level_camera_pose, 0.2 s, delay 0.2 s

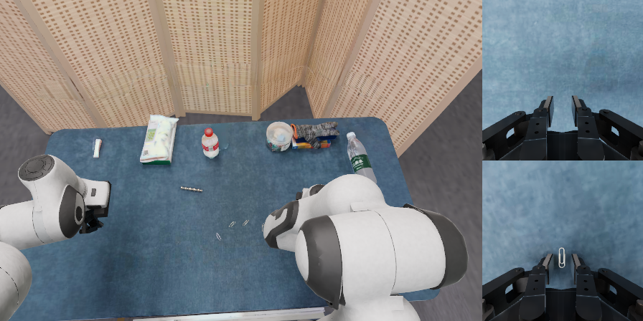R 215 1065 311, 0 100 0, 98 0 -20, 24. L -410 898 302, 0 100 0, 9 0 -100, 24. Camera 1084, 1 87 49, 100 -1 0
R554766328500600500598500480024 L398724325500600500509500400024

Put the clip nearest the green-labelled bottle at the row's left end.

R554765328500600500598500480009 L398724325500600501509501400024
